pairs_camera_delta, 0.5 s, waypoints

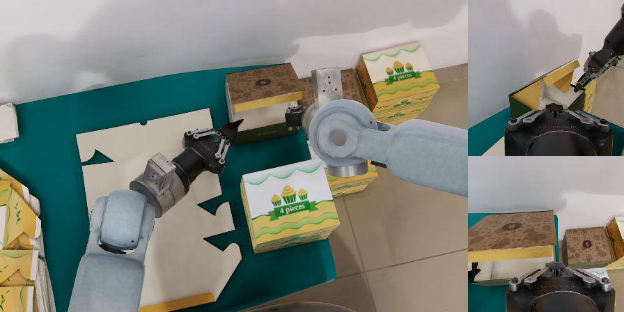R 124 -86 1072, -10 -18 98, 99 -13 8, 2. L 12 -63 1038, 63 -55 55, 74 64 -21, 0. Camera 1401, 0 -32 -95

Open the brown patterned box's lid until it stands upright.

R: position x=+0 y=+1 z=+0 rotation rx=+0.0 ry=-0.1 rz=+0.1 grip=-2 | L: position x=+15 y=-25 z=-8 rotation rx=-0.1 ry=+0.1 rz=+0.2
